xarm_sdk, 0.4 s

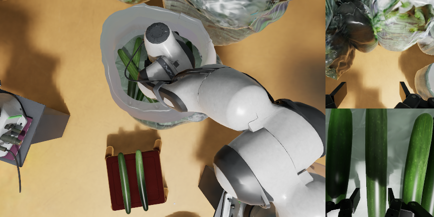R 370 -9 410, -7 -15 -99, 33 -94 12, 52. L 350 536 888, 46 2 -89, 2 -100 -2, 88. Camera 169 -14 1431, 5 -4 -100, 35 -94 6
right.set_servo_cartesian([370.1, -8.9, 410.1, 173.0, 6.4, 18.7])
right.set_gripper_position(497)
left.set_servo_cartesian([349.8, 536.0, 887.7, -178.8, -27.3, 0.3])
left.set_gripper_position(850)

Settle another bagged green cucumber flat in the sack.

right.set_servo_cartesian([375.9, -7.7, 408.2, 173.2, 5.2, 19.2])
right.set_gripper_position(113)
